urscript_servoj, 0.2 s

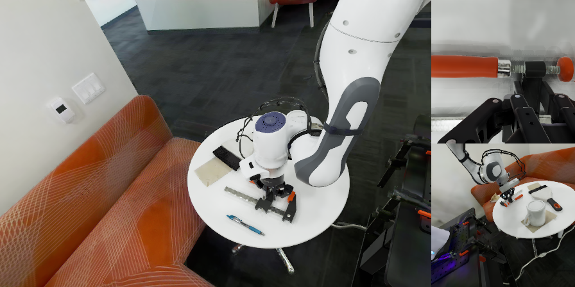R joints 9 47 8 -118 -22 165 -57, 519 179 17, 1 0 -100, -100 0 -1, 25. Camera 354 528 718, 50 -48 -72, -82 -54 -20
servoj([0.1485, 0.8273, 0.1337, -2.0663, -0.3758, 2.8790, -0.9863])
rq_move(183)

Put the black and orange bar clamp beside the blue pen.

servoj([0.1457, 0.8308, 0.1366, -2.0667, -0.3728, 2.8767, -0.9871])
rq_move(254)
